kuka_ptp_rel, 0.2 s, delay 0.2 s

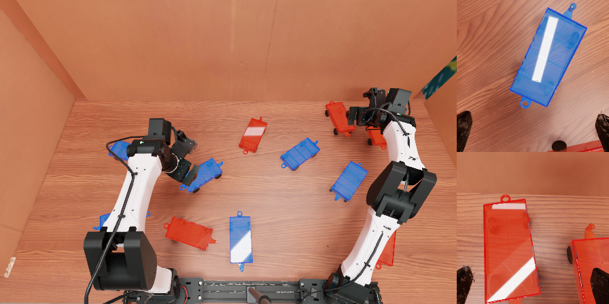R joints -20 139 124 -32 -15 -16, 606 -438 124, 70 1 -71, 2 -100 0, 97. L joints 1 93 77 -59 10 30, 352 223 162, 26 -17 -95, -51 -86 2, 97. Camera 17 54 890, 48 2 -88, 1 -100 -2

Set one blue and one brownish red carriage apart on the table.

R: PTP_REL {A1 -3.10, A2 0.52, A3 1.34, A4 -2.25, A5 -2.76, A6 -3.61}
R: GRIP(97.4)
L: PTP_REL {A1 -2.29, A2 3.56, A3 1.91, A4 0.45, A5 -0.49, A6 1.70}
